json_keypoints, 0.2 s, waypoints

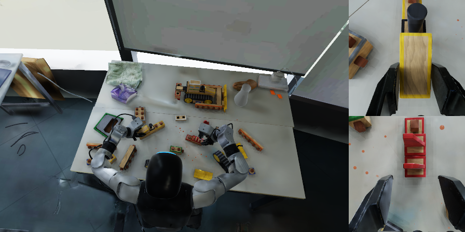R 327 -168 66, 16 46 -87, 94 -34 -1, 51. L 358 168 48, 40 -57 -72, -81 -58 1, 31. Camera -153 -39 1107, 51 3 -86, 7 -100 0
{"right": {"points": [308.4, -223.6, 170.5, 294.1, -155.9, 66.2, 360.8, -179.7, 65.7]}, "left": {"points": [310.1, 236.3, 133.5, 337.1, 152.7, 47.9, 378.7, 182.6, 47.2]}}

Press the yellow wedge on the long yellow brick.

{"right": {"points": [309.4, -223.8, 170.2, 293.4, -155.8, 66.2, 361.0, -179.5, 65.0]}, "left": {"points": [301.2, 239.9, 110.9, 335.6, 168.4, 20.4, 351.6, 180.3, 19.2]}}
